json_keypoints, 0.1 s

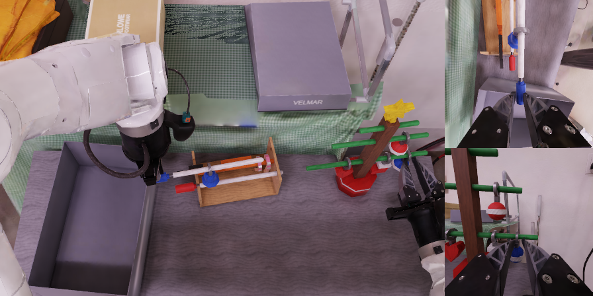R 420 -357 -4, 98 17 -1, 17 -98 0, 20. L 367 131 62, -20 -4 -98, -96 -19 20, 16. Camera 24 3 876, 44 0 -90, 1 -100 0
{"right": {"points": [301.6, -377.6, -2.8, 416.2, -337.1, -3.6, 423.2, -376.4, -3.5]}, "left": {"points": [390.9, 135.2, 179.0, 349.6, 127.4, 65.2, 384.1, 134.3, 57.8]}}

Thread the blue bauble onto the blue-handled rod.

{"right": {"points": [313.3, -374.7, -2.6, 427.8, -333.6, -3.4, 434.9, -373.3, -3.4]}, "left": {"points": [390.8, 135.2, 178.8, 357.1, 128.9, 63.4, 376.3, 132.8, 59.3]}}
